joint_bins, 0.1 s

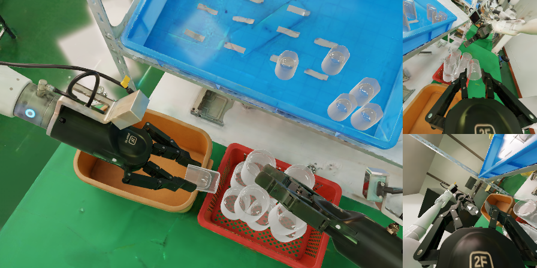R joints 74 -40 -53 53 -16 -79 39, 428 -49 341, 27 96 2, 51 -13 -85, 69. L joints -122 37 109 -50 13 85 -8, 390 65 311, 3 -92 -40, -92 -18 35, 40. Camera 248 -7 886, 36 13 -92, 35 -94 0

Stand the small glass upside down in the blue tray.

125 124 129 120 130 121 125 187 134 129 125 130 123 129 132 0
